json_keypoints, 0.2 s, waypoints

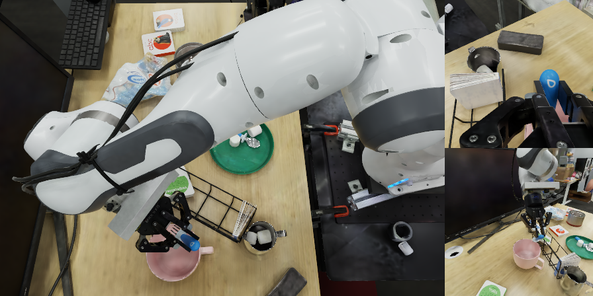R 522 214 186, -64 45 -62, 57 82 1, 22. Camera 454 275 851, 0 -37 -93, -100 1 0
{"arm": {"points": [599.4, 159.6, 259.8, 510.3, 196.7, 185.4, 534.4, 231.2, 185.7]}}

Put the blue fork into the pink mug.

{"arm": {"points": [619.1, 183.8, 229.6, 534.0, 231.7, 159.1, 545.6, 248.0, 159.1]}}
